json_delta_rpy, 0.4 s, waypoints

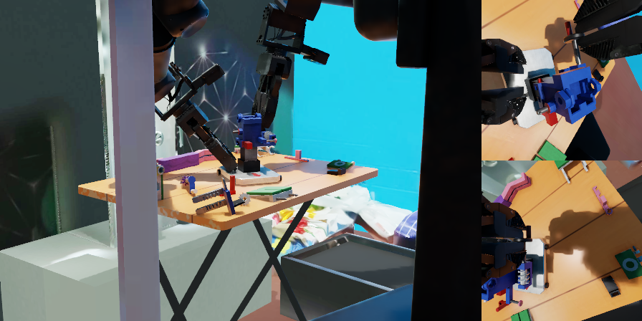R 417 -54 115, 8 20 -98, -95 30 -1, 7. L 402 43 31, -35 -55 -76, -84 55 -1, 22. Camera -696 858 311, 78 -60 -20, -61 -79 0

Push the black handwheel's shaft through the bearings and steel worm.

{"right": {"position": {"x": -4.8, "y": 1.3, "z": -0.3}, "grip": 0.27}, "left": {"position": {"x": -1.9, "y": 2.9, "z": -5.9}, "rotation": {"roll": 0.8, "pitch": 0.1, "yaw": 0.5}, "grip": 0.24}}
